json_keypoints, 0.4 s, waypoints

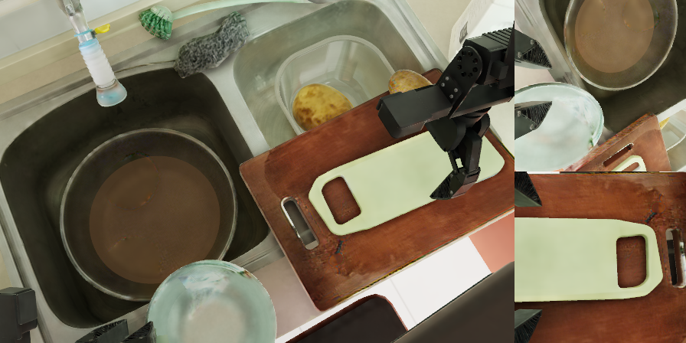R 286 -268 247, -14 24 -96, 98 -7 -16, 108. L 249 189 277, 20 -57 -80, -48 -76 43, 41. Camera 163 53 1015, 27 -14 -95, -45 -89 0
{"right": {"points": [302.5, -296.7, 362.5, 222.6, -263.2, 257.7, 348.5, -272.7, 236.8]}, "left": {"points": [225.9, 258.3, 372.0, 235.1, 166.3, 289.7, 263.9, 212.7, 263.5]}}

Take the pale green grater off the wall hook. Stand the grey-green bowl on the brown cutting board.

{"right": {"points": [282.7, -296.5, 334.3, 214.1, -263.2, 221.8, 341.2, -272.5, 214.0]}, "left": {"points": [234.6, 237.9, 339.9, 244.1, 146.1, 257.6, 273.0, 192.2, 231.6]}}
